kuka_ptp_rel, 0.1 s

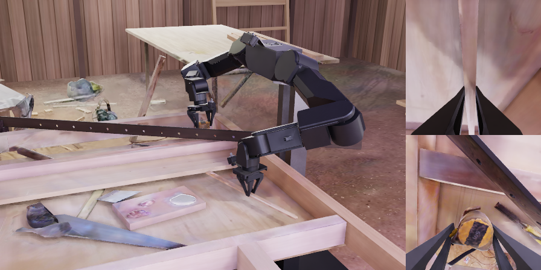R joints -42 55 64 -128 -66 35 83, 221 -170 109, -7 21 -97, 98 18 -3, 64. L joints 24 -75 -52 110 54 -38 -68, 252 360 43, -4 0 -100, -96 -28 4, 18. Camera 911 1683 785, -33 -88 -34, -94 35 0

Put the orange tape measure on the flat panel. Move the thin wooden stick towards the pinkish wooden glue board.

R: PTP_REL {A1 -4.93, A2 -2.87, A3 1.90, A4 1.18, A5 -5.14, A6 1.91, A7 2.92}
R: GRIP(22.7)
L: PTP_REL {A1 2.55, A2 2.17, A3 -0.10, A4 -3.38, A5 -0.26, A6 -5.26, A7 -0.16}
L: GRIP(5.5)
